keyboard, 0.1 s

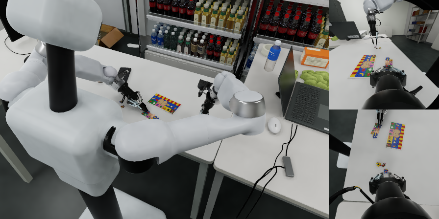R 179 955 868, -24 97 10, 37 0 93, 21. L -99 968 945, 71 50 -50, -58 0 -81, 8. Camera 978, 0 71 70, 100 0 0

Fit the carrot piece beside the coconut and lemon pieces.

R> f2 L> x1
